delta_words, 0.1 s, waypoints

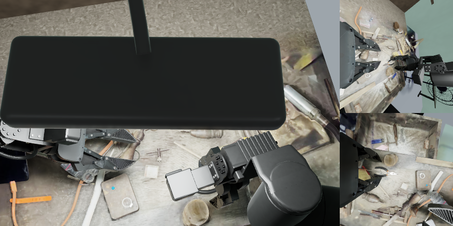R 85 856 138, -15 99 -5, -33 0 94, 60. L -83 774 189, 80 60 0, -4 6 -100, 39. Camera 894, 0 94 33, 100 0 0

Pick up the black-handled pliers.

R left 1 down 5 near 1 tipright 2 close 1 L right 1 up 1 away 4 tipnear 3 ccw 7 tipright 4 open 1
